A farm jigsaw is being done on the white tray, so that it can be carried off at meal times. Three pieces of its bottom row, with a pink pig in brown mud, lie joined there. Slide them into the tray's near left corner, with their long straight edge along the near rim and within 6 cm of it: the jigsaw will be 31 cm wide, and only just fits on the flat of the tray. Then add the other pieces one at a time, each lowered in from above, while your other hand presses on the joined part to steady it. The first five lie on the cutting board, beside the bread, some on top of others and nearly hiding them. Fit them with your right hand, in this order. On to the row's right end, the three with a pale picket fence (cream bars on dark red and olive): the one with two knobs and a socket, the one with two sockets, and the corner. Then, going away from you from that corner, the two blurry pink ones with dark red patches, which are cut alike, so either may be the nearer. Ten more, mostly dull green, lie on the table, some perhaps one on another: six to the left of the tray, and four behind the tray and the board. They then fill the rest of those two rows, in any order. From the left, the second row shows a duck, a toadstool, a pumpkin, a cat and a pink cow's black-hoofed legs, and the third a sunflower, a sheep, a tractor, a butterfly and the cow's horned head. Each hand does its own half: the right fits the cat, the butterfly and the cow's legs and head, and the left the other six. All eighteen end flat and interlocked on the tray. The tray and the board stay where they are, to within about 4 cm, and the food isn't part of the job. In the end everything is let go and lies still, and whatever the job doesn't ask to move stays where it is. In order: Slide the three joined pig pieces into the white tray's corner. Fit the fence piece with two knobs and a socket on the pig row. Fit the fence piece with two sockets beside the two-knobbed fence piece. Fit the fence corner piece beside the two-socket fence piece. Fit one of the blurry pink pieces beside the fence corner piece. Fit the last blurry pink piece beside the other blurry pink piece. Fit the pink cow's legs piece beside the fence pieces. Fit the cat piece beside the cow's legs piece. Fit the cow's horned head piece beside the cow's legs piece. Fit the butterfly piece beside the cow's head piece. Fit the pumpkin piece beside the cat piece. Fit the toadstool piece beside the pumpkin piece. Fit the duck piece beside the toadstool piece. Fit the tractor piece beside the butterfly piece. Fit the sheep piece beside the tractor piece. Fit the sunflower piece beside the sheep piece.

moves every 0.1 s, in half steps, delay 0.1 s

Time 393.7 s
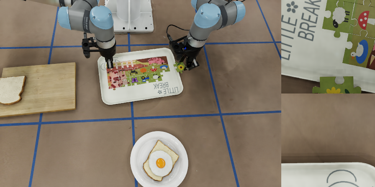C565 R476705380500600500481500598000 L563697377499600500464500593045

L453502458501534498490
L471502472501522498490
L485502485500512500490
L494504493500506500490
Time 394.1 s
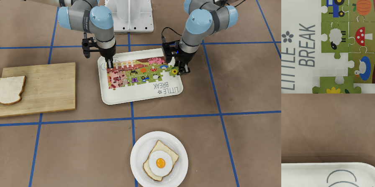C565 R476705380500600500481500598000 L556697371500600500480500598045

L499504497
hold
hold
hold
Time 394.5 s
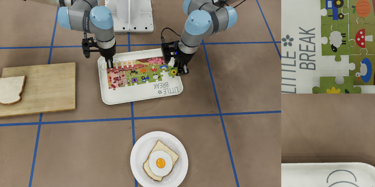C565 R476705380500600500481500598000 L556698370500600500481500598045

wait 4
L487514499
L462540492
L449552491
L452546495
L465532496
L478518499
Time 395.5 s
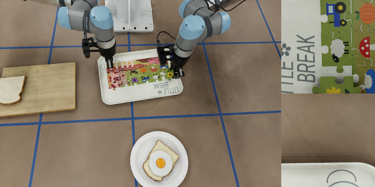C565 R476705380500600500481500598000 L551703369500600500481500598045

L489510500
L493504501
L496502500
hold
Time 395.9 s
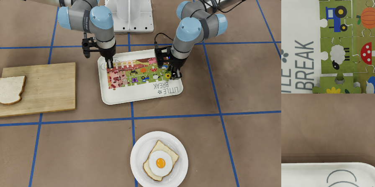C565 R476705380500600500481500598000 L550704369500600500481500598045

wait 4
L502502501
L500504500
L500506500
L500508500
L502508501
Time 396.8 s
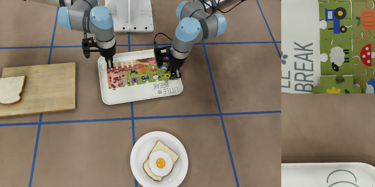C565 R476705380500600500481500598000 L549705369500600500481500598045

L500506500
hold
hold
hold
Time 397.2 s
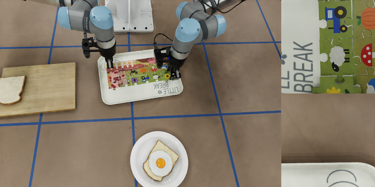C565 R476705380500600500481500598000 L549705369500600500481500598045

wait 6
L500500500500500500514
L500500500500500500508
L500500500500500500508
L500500500500500500508
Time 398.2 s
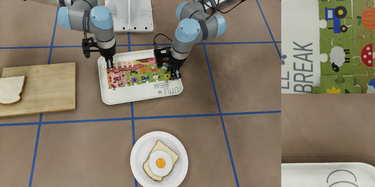C565 R476705380500600500481500598000 L549706369500600500481500598047

L500490500
L500480500
L500458500
L500436500
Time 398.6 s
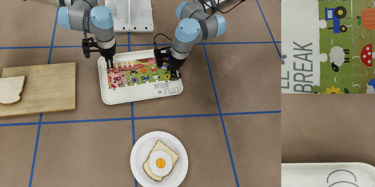C565 R476705380500600500481500598000 L549705369500600500481500598052

L503420499
L503412499
L504430500
L504452500
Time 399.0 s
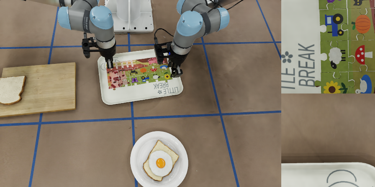C565 R476705380500600500481500598000 L549697369500600500482500598052

L505472498
L505484498
L503492497
L503496499
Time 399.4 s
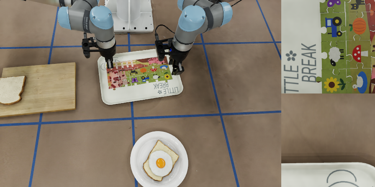C565 R476705380500600500481500598000 L549692369500600500482500598052

hold
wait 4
R498486499 L500486500
R498472499 L500472500
R486444498500498500540 L514448502500500500535
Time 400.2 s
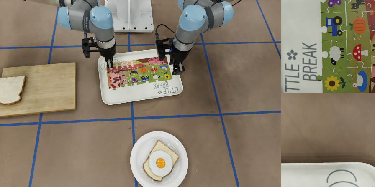C565 R476705380499600500482500598000 L549691369500600500481500598052

R478420495498498499540 L526430505500500500535
R467400490498498499540 L538416508500500500535
R459390489500500500540 L548408510500500500535
R455384489500500500540 L552404510500500500522
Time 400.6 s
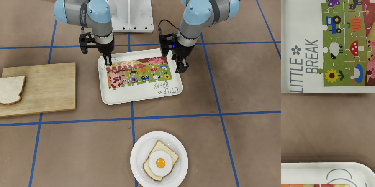C565 R474697380499600500481500598024 L552684370500600500481500598072

R453382488500500500540 L554402510500500500508
R452380490500500500540 L556400511
R450380489500500500540 L556400511
R460402491500500500531 L542424509
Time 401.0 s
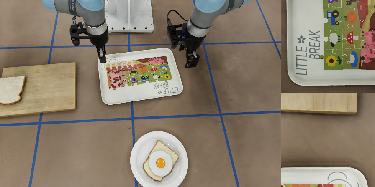C565 R469683379499600500481500598063 L558672371500600500481500598087

R468426493500500500516 L530448506
R476448494500500500508 L515470505
R483464495500500500506 L507486503
R487474494 L504494502
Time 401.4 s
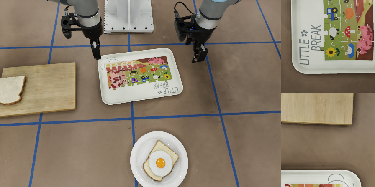C565 R465674378499600500481500598087 L563665372500600500481500598087

R489478495
R491482496
R493484497
R493484497
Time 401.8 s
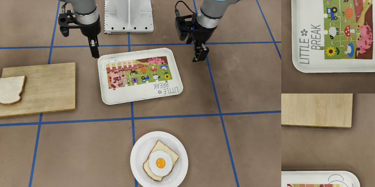C565 R464671378499600500481500598087 L563664372500600500481500598087

R493486497
R493486497
R494488498
R494488498
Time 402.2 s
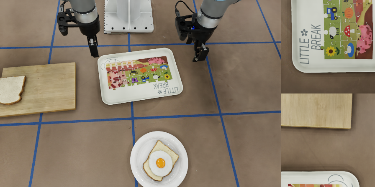C565 R463670377499600500481500598087 L563664372500600500481500598087

R494490498
R494490498
R494490498
R494490498
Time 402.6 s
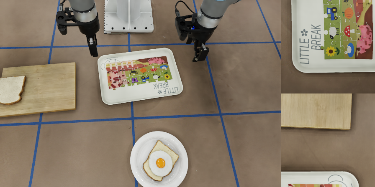C565 R463669377499600500481500598087 L563664372500600500481500598087

R494490498
R495490496
R493490495
R495490496
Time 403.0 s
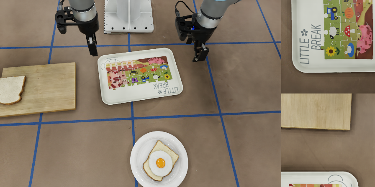C565 R463668377499600500481500598087 L563664372500600500481500598087

R495492496
R496494498
R496494498
R498496499
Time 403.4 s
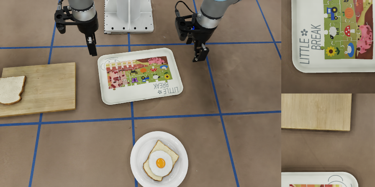C565 R462667377499600500481500598087 L563664372500600500481500598087

R497496497
R497498497
hold
hold
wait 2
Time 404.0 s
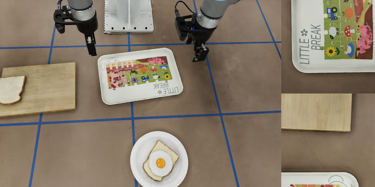C565 R462667377499600500481500598087 L563664372500600500481500598087

hold
hold
hold
hold
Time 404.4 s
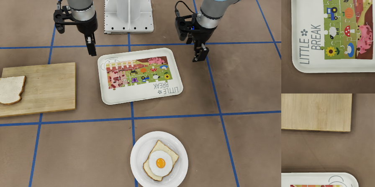C565 R462667377499600500481500598087 L563664372500600500481500598087

hold
hold
hold
hold
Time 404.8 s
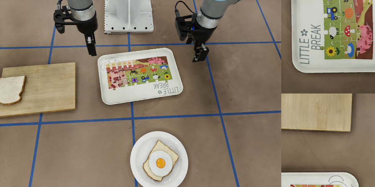C565 R462666377499600500481500598087 L563664372500600500481500598087

hold
hold
hold
hold
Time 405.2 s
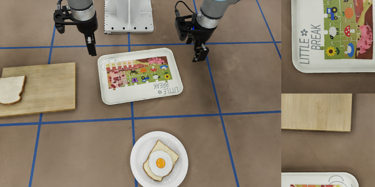C565 R462666377499600500481500598087 L563664372500600500481500598087

done
